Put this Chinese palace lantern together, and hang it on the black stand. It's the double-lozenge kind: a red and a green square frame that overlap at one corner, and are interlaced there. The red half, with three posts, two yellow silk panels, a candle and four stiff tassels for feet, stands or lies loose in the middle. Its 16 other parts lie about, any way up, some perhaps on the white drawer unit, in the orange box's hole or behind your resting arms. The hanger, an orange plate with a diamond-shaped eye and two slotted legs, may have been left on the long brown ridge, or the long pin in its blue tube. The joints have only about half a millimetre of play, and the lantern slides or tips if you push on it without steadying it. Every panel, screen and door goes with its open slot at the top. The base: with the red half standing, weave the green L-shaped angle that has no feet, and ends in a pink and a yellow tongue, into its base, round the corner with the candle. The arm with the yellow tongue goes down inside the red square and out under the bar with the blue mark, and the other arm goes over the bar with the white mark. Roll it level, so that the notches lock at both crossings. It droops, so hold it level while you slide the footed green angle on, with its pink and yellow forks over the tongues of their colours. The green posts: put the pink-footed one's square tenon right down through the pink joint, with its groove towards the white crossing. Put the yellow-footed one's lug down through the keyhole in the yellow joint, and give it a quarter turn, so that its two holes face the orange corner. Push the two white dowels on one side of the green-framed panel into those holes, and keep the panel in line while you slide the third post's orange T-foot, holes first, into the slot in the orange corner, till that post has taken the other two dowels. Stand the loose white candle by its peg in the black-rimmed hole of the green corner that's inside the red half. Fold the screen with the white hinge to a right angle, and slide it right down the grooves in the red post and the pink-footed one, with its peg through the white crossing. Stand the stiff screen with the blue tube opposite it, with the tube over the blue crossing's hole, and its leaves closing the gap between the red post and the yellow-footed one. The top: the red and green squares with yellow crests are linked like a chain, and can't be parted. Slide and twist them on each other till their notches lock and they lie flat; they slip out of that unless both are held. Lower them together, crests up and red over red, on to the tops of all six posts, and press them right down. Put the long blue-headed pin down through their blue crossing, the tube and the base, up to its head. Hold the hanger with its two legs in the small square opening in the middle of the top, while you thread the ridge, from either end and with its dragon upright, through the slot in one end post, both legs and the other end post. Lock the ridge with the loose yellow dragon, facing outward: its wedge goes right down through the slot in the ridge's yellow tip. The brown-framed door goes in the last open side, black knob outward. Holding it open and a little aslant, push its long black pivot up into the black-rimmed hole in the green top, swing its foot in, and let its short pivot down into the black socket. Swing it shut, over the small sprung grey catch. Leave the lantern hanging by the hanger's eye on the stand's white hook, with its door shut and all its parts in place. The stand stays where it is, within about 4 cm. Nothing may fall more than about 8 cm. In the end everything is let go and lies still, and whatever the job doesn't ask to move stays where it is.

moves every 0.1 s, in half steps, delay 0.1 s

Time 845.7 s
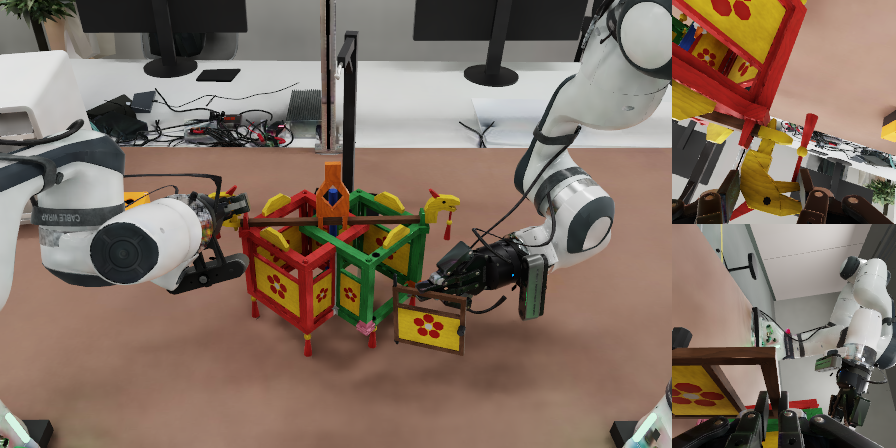C536 R532663423408506461489401509009e601546409 L453641453513545588406533497049e389574307

L498514502
L498512502
L498512502
L498512502
L498510502
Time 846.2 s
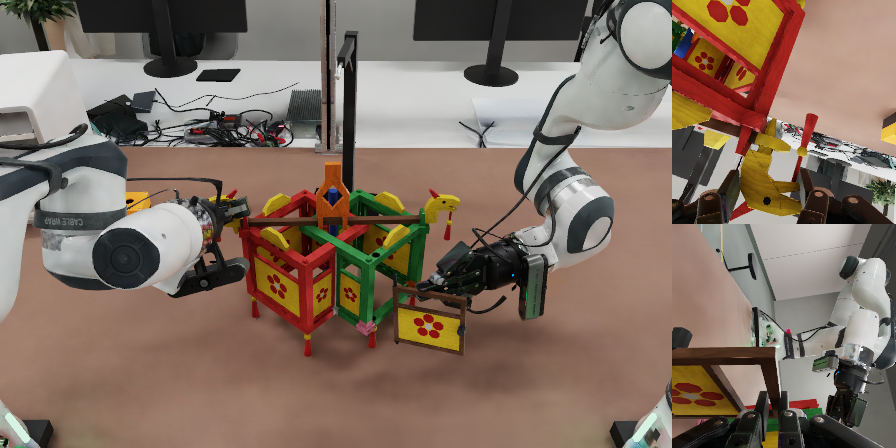C536 R532663423408506461489401509009e601546409 L453643453513545588406533497049e390575307

L498508502
L498506502
L498504502
L498504502
hold
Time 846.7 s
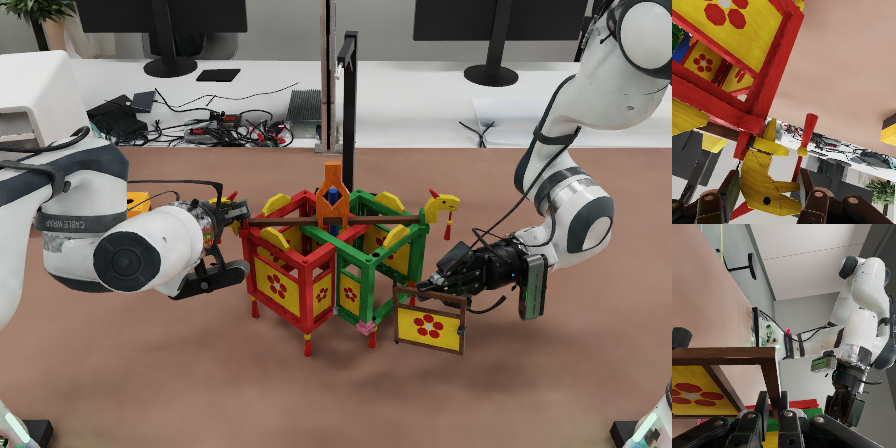C536 R532663423408506461489401509009e601546409 L453644453513545588406533497049e391575306

hold
hold
hold
hold
hold
L500500500498500500514
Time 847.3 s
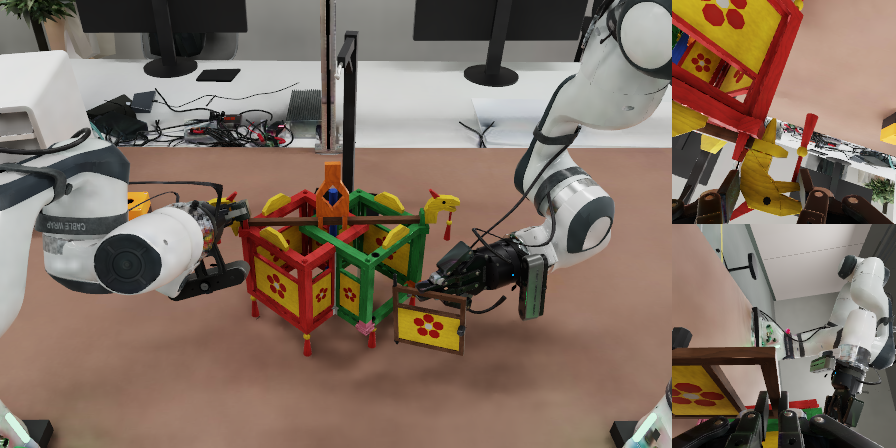C536 R532663423408506461489401509009e601546409 L452644453513545589406533497049e392576306

L500500500498500500512
L500500500498500500512
L500500500498500500506
hold
L504500496
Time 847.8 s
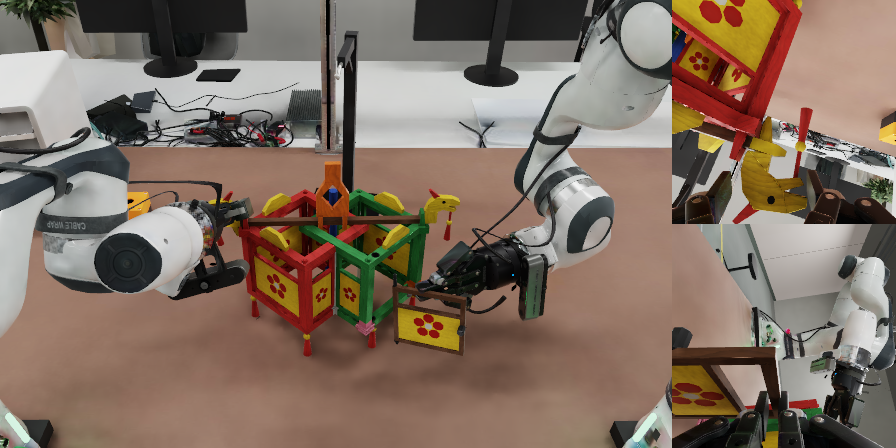C536 R532663423408506461489401509008e601546409 L452644454512545589406533497061e392576306

L504500496
L504500496
L504500496
L504500494
L504502494
L504504494
L502504494
